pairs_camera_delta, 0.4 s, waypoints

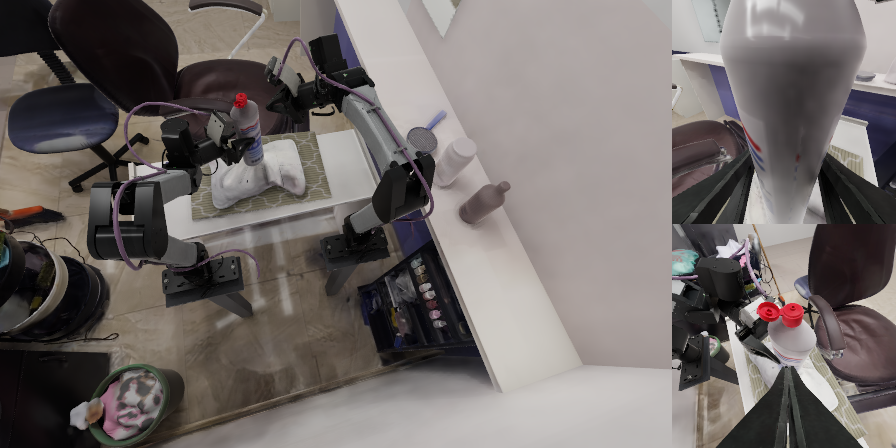R -159 -289 719, -91 6 42, 14 -89 43, 0. L -256 -250 817, 70 -52 48, 68 70 -23, 53. Camera 888, 12 -39 -91

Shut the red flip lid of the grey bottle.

R: position x=-8 y=+20 z=-13 rotation rx=+0.8 ry=-2.3 rz=-4.2 | L: position x=+0 y=+0 z=+1 rotation rx=-0.3 ry=+0.0 rz=+0.0 grip=-40
